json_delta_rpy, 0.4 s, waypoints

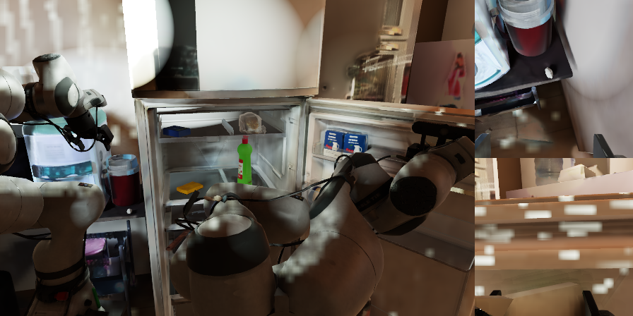R 114 -733 599, 78 -63 2, -63 -78 -5, 73. L 352 303 518, 50 -1 -87, 0 -100 2, 89. Camera -643 -238 812, 95 4 -30, 5 -100 0

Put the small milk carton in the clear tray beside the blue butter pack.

{"right": {"position": {"x": -45.3, "y": 59.2, "z": 41.1}, "rotation": {"roll": 7.0, "pitch": 4.6, "yaw": 3.6}, "grip": 0.38}}
